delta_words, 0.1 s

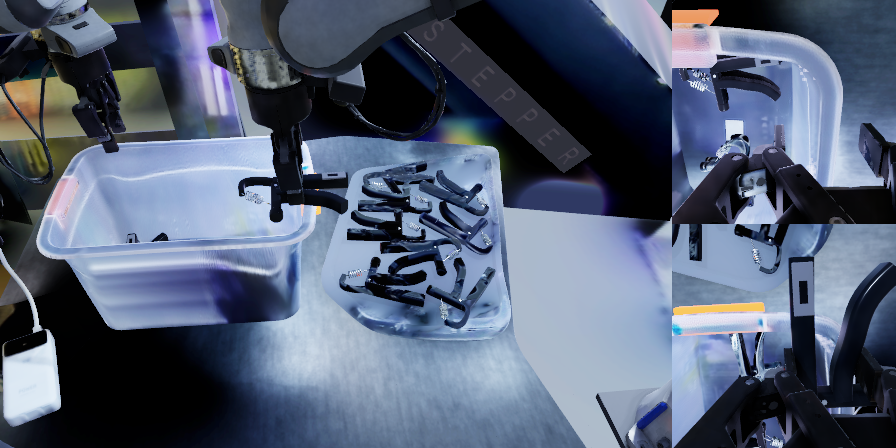R -55 453 585, 10 100 1, 5 1 -100, 46. L -368 494 770, 11 99 0, -9 1 100, 57. Camera 725, 0 67 75, 100 0 0

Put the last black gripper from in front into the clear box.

R left 56 up 1 away 40 cw 1 close 40 L left 2 away 4 tipright 1 close 1
